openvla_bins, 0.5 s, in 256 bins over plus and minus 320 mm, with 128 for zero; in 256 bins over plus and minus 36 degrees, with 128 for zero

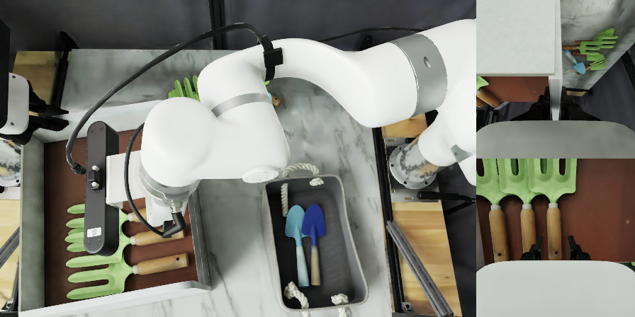R -129 78 647, -25 37 89, -15 -93 34, 31. L -313 -68 676, 63 16 76, -17 -93 34, 11. Camera 1007, 0 -34 -94

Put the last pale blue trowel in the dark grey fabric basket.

157 106 139 124 163 219 89 128 128 128 128 128 128 0
